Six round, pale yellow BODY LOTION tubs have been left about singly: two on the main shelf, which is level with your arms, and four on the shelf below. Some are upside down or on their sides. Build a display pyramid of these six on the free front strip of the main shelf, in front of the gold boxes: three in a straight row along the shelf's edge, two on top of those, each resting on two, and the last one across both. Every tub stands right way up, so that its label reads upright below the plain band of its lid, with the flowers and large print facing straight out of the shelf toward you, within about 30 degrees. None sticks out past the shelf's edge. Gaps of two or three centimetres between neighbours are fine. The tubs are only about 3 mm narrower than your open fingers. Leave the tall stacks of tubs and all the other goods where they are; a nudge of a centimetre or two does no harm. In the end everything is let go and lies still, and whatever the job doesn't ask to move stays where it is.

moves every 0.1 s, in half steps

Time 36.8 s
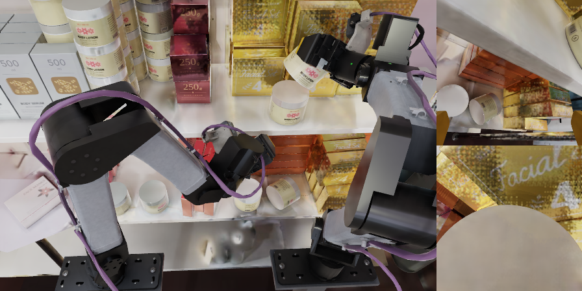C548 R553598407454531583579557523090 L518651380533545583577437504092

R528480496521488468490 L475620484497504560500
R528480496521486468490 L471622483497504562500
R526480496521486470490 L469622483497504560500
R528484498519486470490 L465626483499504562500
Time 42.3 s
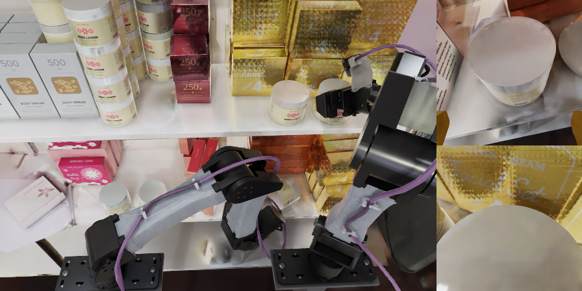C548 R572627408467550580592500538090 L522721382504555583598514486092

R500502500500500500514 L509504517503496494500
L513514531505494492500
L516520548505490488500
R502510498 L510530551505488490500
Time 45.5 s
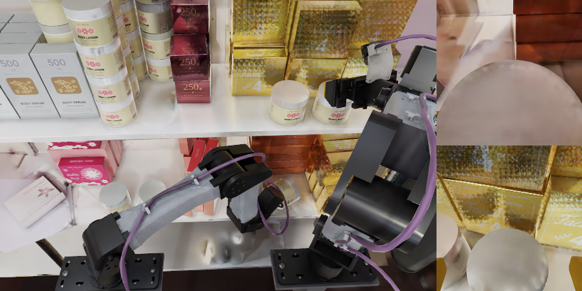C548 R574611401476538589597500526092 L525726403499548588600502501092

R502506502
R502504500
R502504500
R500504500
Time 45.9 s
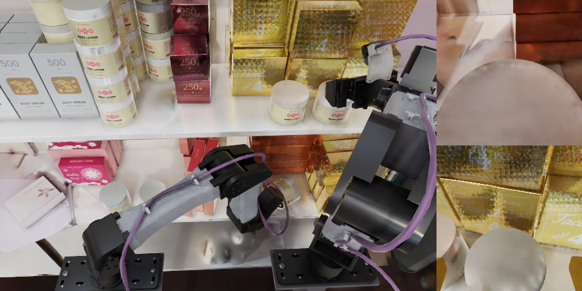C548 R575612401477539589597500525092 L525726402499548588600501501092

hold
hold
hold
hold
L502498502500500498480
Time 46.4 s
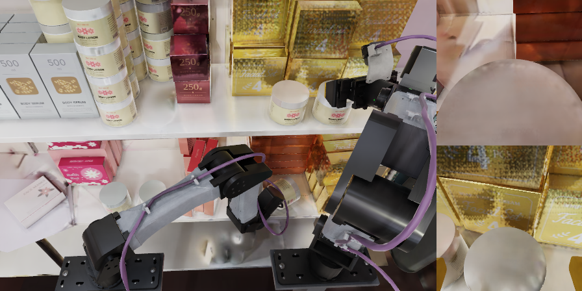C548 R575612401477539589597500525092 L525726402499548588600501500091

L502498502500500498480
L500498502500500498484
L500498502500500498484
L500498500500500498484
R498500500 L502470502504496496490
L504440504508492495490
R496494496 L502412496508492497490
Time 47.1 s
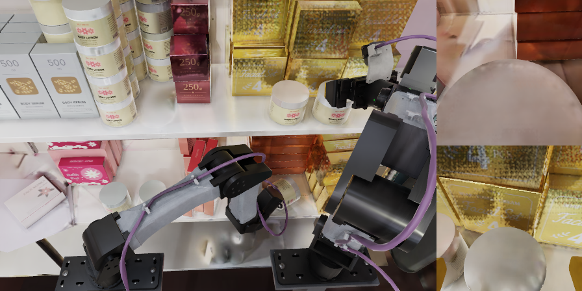C548 R575612401477539589597500525092 L525726402499548588600501500089

R497490494 L507386491508494497490
R497488494 L520386500510494495490
R497480492 L538364503515496489490
R495472490500500498500 L546352498517498487490
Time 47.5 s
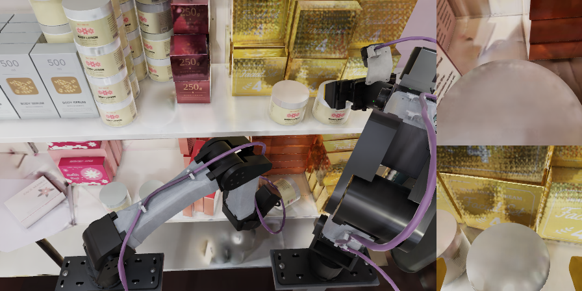C548 R574614400476541588597503525092 L520719398497552586600506501089

R495466490 L539354487515498491490
R495458490505500494500 L538354483515500491490
R497448492509500493500 L530354479515500491490
R499444492509502491500 L520358474512500495490
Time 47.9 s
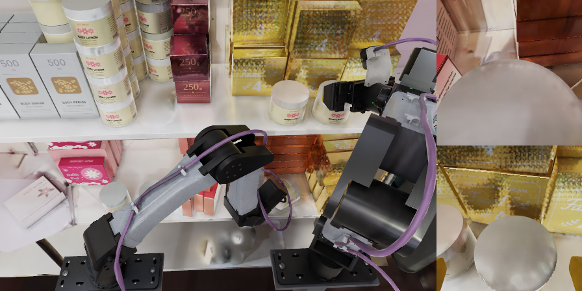C548 R573614398475543587597505525092 L523706394500552585600506496089

R499444492509502491500 L521358470512500495490
R499444490509502491500 L523356468513502493490
R497446490509500491500 L519358464513502493490
R497446490509500493500 L515362461511504493490
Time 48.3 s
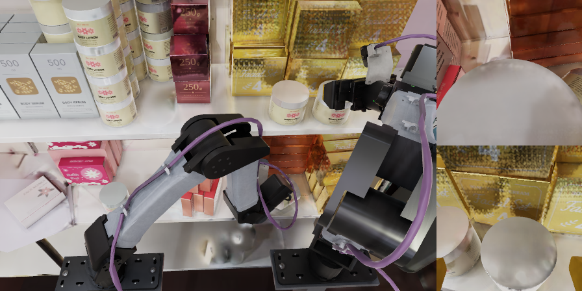C548 R572611397476543587597505524092 L524692387504553585599506491089

R497446490509500493500 L514364459511506493490
R497446488509500491500 L510370459508506495490
R495444486509500491500 L510370459508508495490
R495444486509500491500 L508370457508510495490
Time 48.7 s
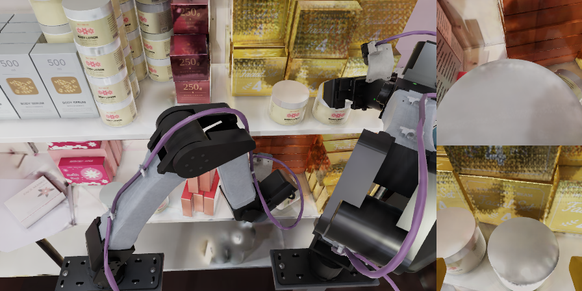C548 R571609395476544587597505524092 L524679381509553584599507485089

R497444486509502491500 L506374456507512495490
R497446486509502491500 L504374458507512495490
R495446484509502491500 L502376460507514495490
R495446484509502491500 L499378462506514497490
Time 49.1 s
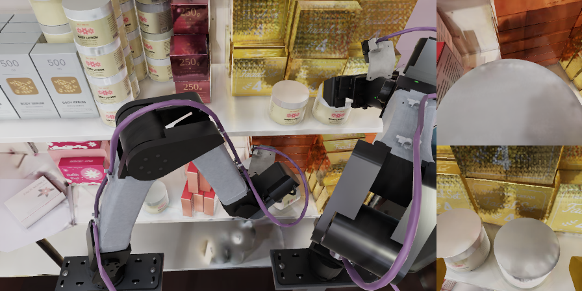C548 R570606393477544587597505524092 L524665375516554583598504479089

R496446482507502491500 L497378466506514497490
R496446482507502493500 L498376472508514495490
R496448482507500493500 L496378476508514495490
R496450482507500493500 L496378482509514493490
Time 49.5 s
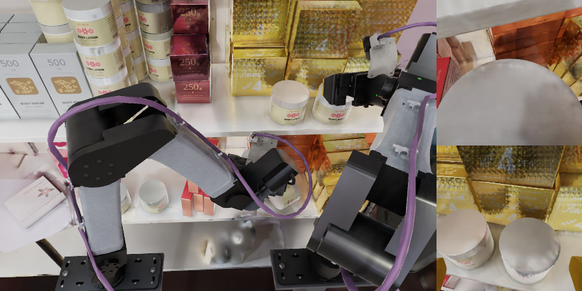C548 R569604391477545587597505523092 L524651371522553582596502473089

R494450481507500491500 L495376486509514493490
R492450481509500491500 L497376488509514491490
R492448479509500491500 L492372495511514491490
R490446477509500491500 L492364503511514487490
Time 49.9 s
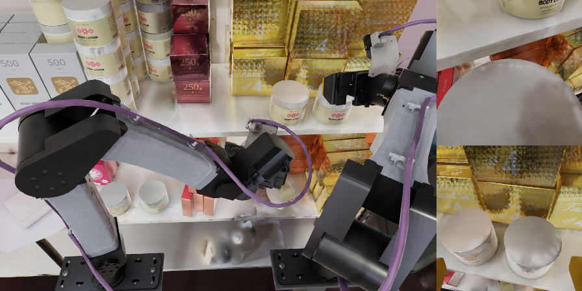C548 R568601388478545586597505522092 L522640369529553580594501465089

R492446477507502491500 L491358509511514485490
R490446475507502491500 L488354523514514483490
R490448473507502491500 L487350533516514481490
R488450473507500491500 L487354535516516481490
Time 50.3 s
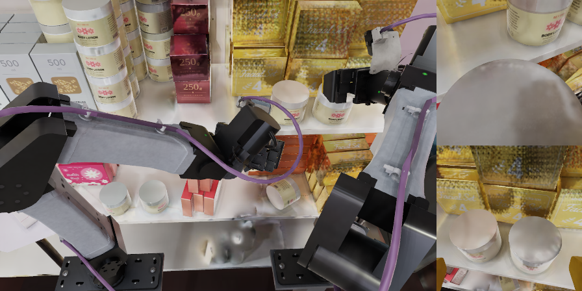C548 R567598385478545586597505522092 L518628373533553578592500461089

R488450473507500491500 L486362545518514481490
R488450473507502491500 L487366553518516481490
R488450473507502491500 L489370557520516482490
R488452473507502491500 L488374563522514480490
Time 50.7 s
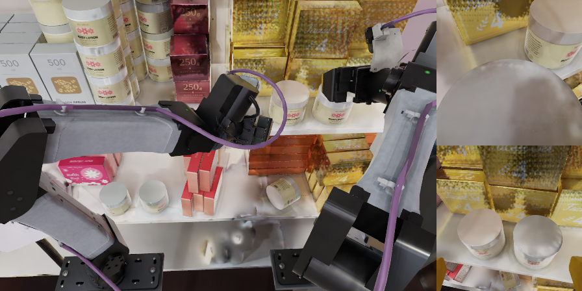C548 R565595382479546587598504521092 L512622382535553577591499459089

R488452473507500493500 L490374565526516480490
R488456475507500493500 L492374566528516478490
R490458477507500493500 L488382569530514481490
R488458479509500493500 L488390573532512481490
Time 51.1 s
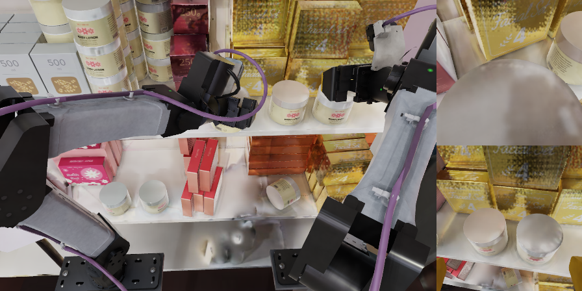C548 R564593380480546586598505520092 L505619393536553577591499458089

R489460483509500491500 L499396560532512481490
R493464487509498491500 L509418555530512481490
R497468494509498493500 L516432550530510481490
R498468496511498493500 L520446546530508481490
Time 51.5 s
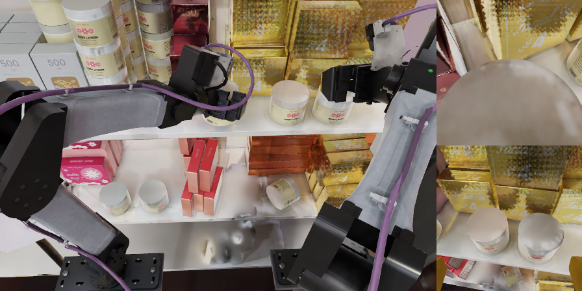C548 R563592379480546586598505520092 L501621400536553577591499458089

R498470498511498493500 L517460540527504484490
R498470498511498493500 L516470525523504488490
R496470498511498493500 L515474513519504490490
R496470498511498493500 L513468511517504489490
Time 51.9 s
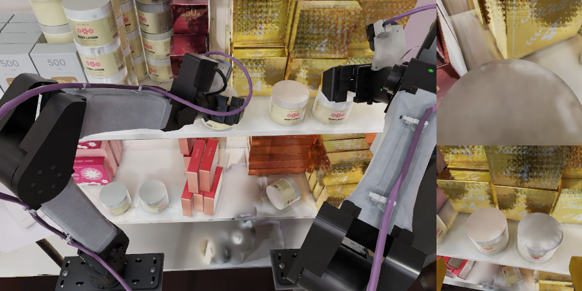C548 R564592379480546586598505520092 L500627402535554576591500458089

R496470498511498493500 L513452511521504488490
R496470498511498493500 L511460509517504489490
R498472500509498493500 L511466507515504491490
R498478500507498495500 L510472505513504493490
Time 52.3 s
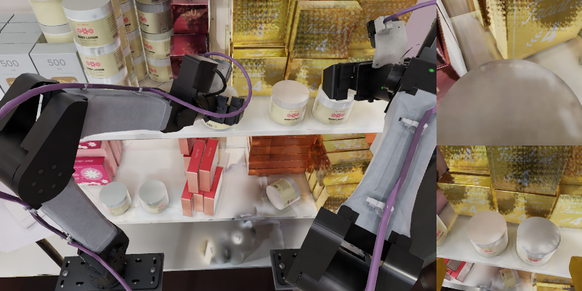C548 R563589378481544588598502520092 L500627402535553577591500458089

R500488502504498496500 L510478503510504495490
L508484501508504495490
L506490501506504497490
L506492499506504499490
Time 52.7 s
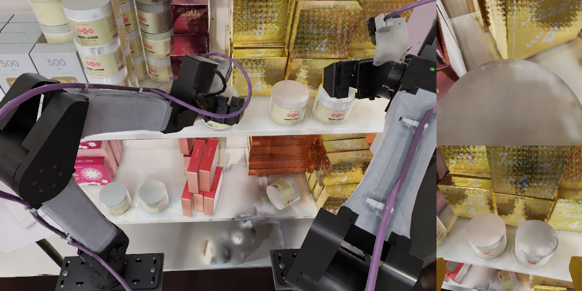C548 R563588378481543588598500520092 L500627403536553577591500458089

L506492499504504498490
L504492498504504498490
L504492496
L504492496504504498490
L504492496
L504492496
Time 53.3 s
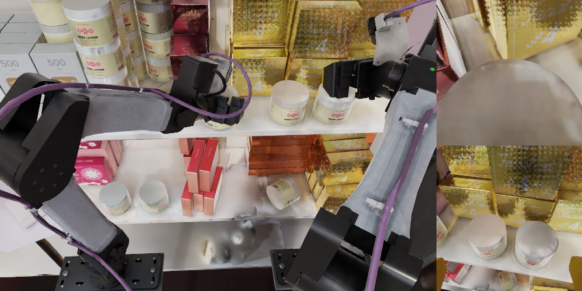C548 R563588379481543588598500521092 L501627403536552577591500458089

L504492496
L504492496
L504492496
L504492496
